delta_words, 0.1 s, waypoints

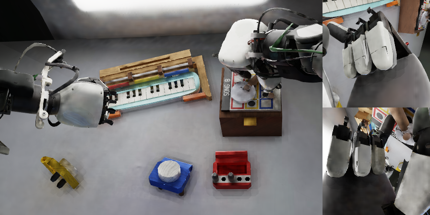R 57 627 533, -19 97 -18, 71 1 -71, 33, tips 39 103 69, 42 45 76, 22 76 5, 36 77 -8, 48 76 -26. L -309 653 553, -15 95 27, 98 18 -10, 0, tips 37 -79 60, 36 -51 62, 23 -70 6, 37 -68 -8, 51 -65 -21. Camera 719, -18 77 61, 98 22 0

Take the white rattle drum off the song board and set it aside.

R left 2 down 6 near 1 tipright 1 close 33t501489497i500510497 L right 0 tipaway 0t500500500i500500500
